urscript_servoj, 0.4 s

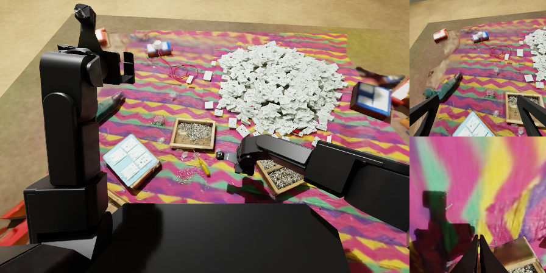R joints -33 19 74 -59 -26 31 56, 464 -117 57, -2 -2 -100, 98 -18 -2, 3. L joints 17 -11 1 112 4 -1 -73, 604 266 446, 83 9 -55, 1 -99 -15, 99. Torso joints 329. Base. Camera 219 24 751, 49 1 -87, 0 -100 -1
servoj([-0.5804, 0.3325, 1.2888, -1.0220, -0.4490, 0.5338, 0.9769]) # right
rq_move(248) # right
servoj([0.3014, -0.1958, 0.0168, 1.9624, 0.0657, -0.0245, -1.2784]) # left
rq_move(1) # left
set_torso([0.329])
set_base([0.000, 0.000, 0.0000])

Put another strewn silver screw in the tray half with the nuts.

servoj([-0.6168, 0.4133, 1.2856, -1.0061, -0.4501, 0.6145, 0.8770]) # right
rq_move(255) # right
rq_move(2) # left
